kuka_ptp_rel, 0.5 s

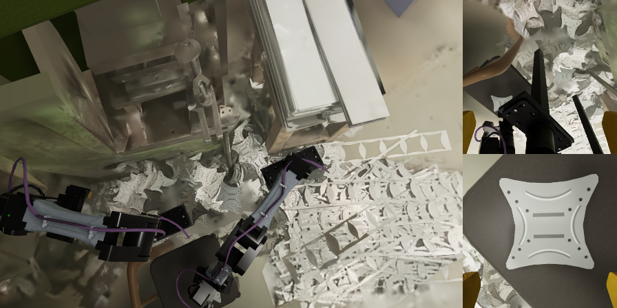R joints 119 169 109 -15 -7 -19, -268 185 459, -23 15 -96, 65 76 -3, 92. L joints 54 76 68 -85 1 2, 117 405 870, -1 -4 -100, 79 -61 1, 93. Camera -72 17 1759, 19 -8 -98, -41 -91 0

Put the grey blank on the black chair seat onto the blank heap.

R: PTP_REL {A1 0.09, A2 2.32, A3 2.17, A4 0.19, A5 -0.01, A6 -0.58}
R: GRIP(93.0)
L: PTP_REL {A1 -0.97, A2 0.66, A3 1.06, A4 -0.58, A5 -0.02, A6 -0.22}
